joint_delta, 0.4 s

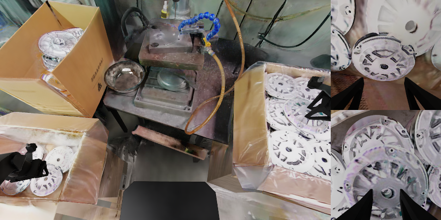R joints -15 64 18 -79 -56 57 66, 466 -464 235, 13 17 -98, 82 -58 1, 40. L joints -2 -46 -14 45 49 -13 -56, 294 580 -26, -14 3 -99, 19 -98 -6, 63. Torso joints 33. Base. Camera 218 25 668, 51 0 -86, 1 -100 0

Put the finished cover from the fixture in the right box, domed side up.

R501491500508517504489460 L500500500500500500500501 B500500500
